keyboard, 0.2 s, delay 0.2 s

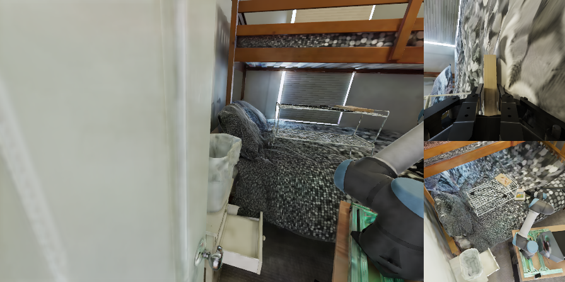R 1180 454 904, -15 38 91, 19 92 -36, 19. Camera 500, 1 34 94, 100 -3 0

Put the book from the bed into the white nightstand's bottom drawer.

> d2 r15 s7 x19
